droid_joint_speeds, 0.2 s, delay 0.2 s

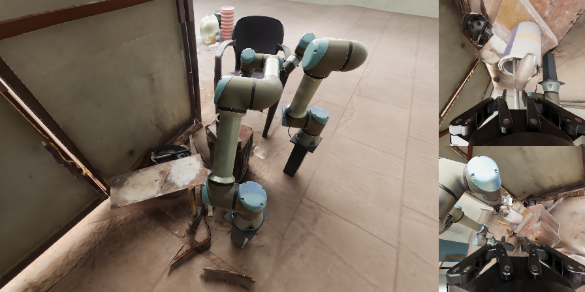R joints 32 -103 116 -50 -57 83, 325 -332 291, 13 86 -50, 43 -50 -75, 48. L joints 28 -53 59 -40 -72 -182, 421 13 255, -10 85 -52, -95 -24 -21, 40. Camera -130 691 919, 44 -50 -75, -75 -66 0

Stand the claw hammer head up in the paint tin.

[0.00, 0.00, 0.00, 0.00, 0.00, 0.00, 0.44, 0.67, -0.12, 0.17, -0.54, -0.25, 1.31, 0.45]
